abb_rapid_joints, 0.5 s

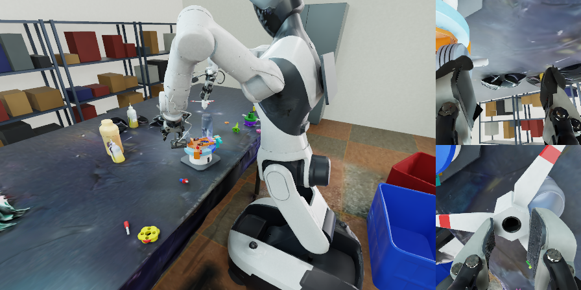R joints 19 -53 -12 -80 17 -9 69, 504 -120 288, 10 37 -92, 78 -61 -16, 29. L joints -65 -40 91 -118 170 5 9, 407 298 217, 40 -29 -87, 66 75 5, 56. Camera -279 985 684, 46 -75 -47, -85 -53 0
T_ROB_R: MoveAbsJ [19.4,-52.9,-12.2,-80.4,16.9,-9.3,68.6], vmax, fine, tool0;
T_ROB_R: g_MoveTo 29.2;
T_ROB_L: MoveAbsJ [-64.7,-40.5,90.9,-117.5,170.1,5.3,8.8], vmax, fine, tool0;
T_ROB_L: g_MoveTo 56.2;

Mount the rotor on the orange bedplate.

T_ROB_R: MoveAbsJ [15.7,-55.3,-8.1,-78.9,23.3,-14.2,64.7], vmax, fine, tool0;
T_ROB_R: g_MoveTo 0.0;
T_ROB_L: MoveAbsJ [-69.1,-45.3,98.9,-123.2,175.4,1.7,-9.4], vmax, fine, tool0;
T_ROB_L: g_MoveTo 56.5;
